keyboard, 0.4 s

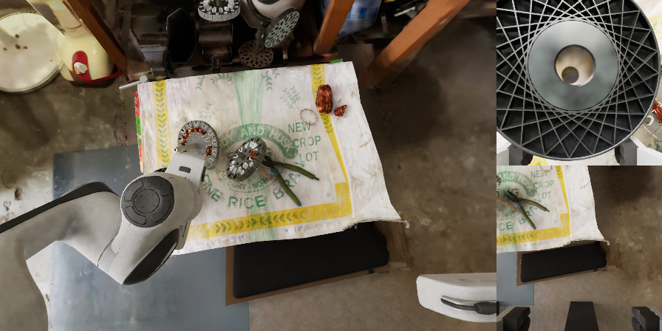R 305 427 -69, -2 100 2, 100 2 2, 78. L -127 673 67, 2 99 10, 25 -10 96, 63. Camera 753, 0 98 21, 100 0 0

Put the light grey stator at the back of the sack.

L> z2
